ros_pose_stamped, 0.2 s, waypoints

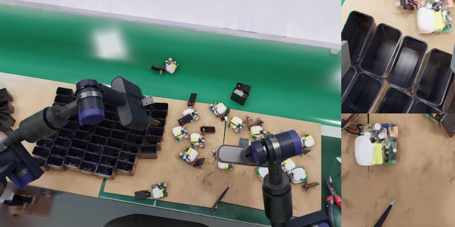R 382 -199 112, 26 0 -97, 2 -100 0, 83. L 494 91 127, 23 -48 -85, -91 -41 -1, 65. Camera 7 -38 1205, 42 6 -91, 15 -99 0
right_pose: {position: {x: 0.3816, y: -0.1991, z: 0.1117}, orientation: {x: -0.991, y: -0.012, z: -0.130, w: 0.000}}
right_gripper: {position: 0.0827}
left_pose: {position: {x: 0.4935, y: 0.0911, z: 0.1268}, orientation: {x: 0.807, y: -0.521, z: 0.235, w: 0.148}}
left_gripper: {position: 0.0653}

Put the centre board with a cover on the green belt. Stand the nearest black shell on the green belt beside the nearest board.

right_pose: {position: {x: 0.3769, y: -0.1814, z: 0.1097}, orientation: {x: -0.990, y: -0.016, z: -0.142, w: 0.000}}
right_gripper: {position: 0.0821}
left_pose: {position: {x: 0.4300, y: 0.0951, z: 0.1276}, orientation: {x: 0.754, y: -0.590, z: 0.228, w: 0.176}}
left_gripper: {position: 0.0655}
